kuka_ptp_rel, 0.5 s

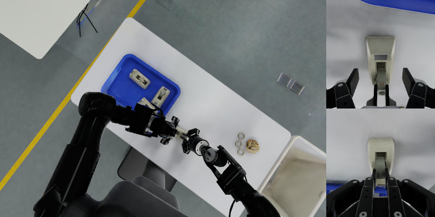R joints 63 -4 -25 64 53 -13 -19, 273 -7 75, -5 42 -91, -99 -12 0, 18. L joints -62 10 18 -79 118 -28 -6, 264 51 78, 4 -34 -94, 99 13 0, 71. Camera 306 148 1003, 3 2 -100, 56 -83 0

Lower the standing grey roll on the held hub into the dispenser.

R: PTP_REL {A1 -1.02, A2 -0.37, A3 1.97, A4 -0.24, A5 -2.03, A6 -0.87, A7 -0.89}
R: GRIP(0.0)
L: PTP_REL {A1 0.11, A2 -0.03, A3 -0.11, A4 0.02, A5 0.07, A6 -0.10, A7 0.06}
L: GRIP(72.2)
